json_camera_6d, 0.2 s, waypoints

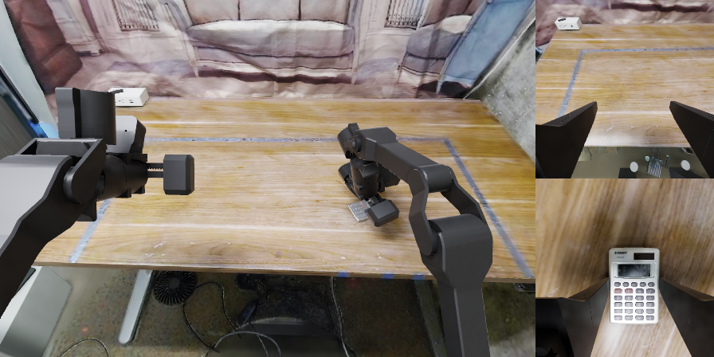R 263 72 773, 30 58 75, 31 69 -66, 52. L -206 -12 524, 3 -8 100, 100 2 -3, 86. Camera 630, -2 -69 -72
{"right": {"position": [0.263, 0.072, 0.773], "rotation": [0.901, -0.432, -0.030, 0.309, 0.689, -0.656], "gripper": 0.052}, "left": {"position": [-0.206, -0.012, 0.524], "rotation": [0.013, -0.997, -0.079, 0.999, 0.015, -0.032], "gripper": 0.086}}

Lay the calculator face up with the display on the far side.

{"right": {"position": [0.241, 0.063, 0.761], "rotation": [0.868, -0.495, 0.041, 0.405, 0.657, -0.635], "gripper": 0.041}, "left": {"position": [-0.206, -0.012, 0.524], "rotation": [0.013, -0.997, -0.079, 0.999, 0.015, -0.032], "gripper": 0.086}}
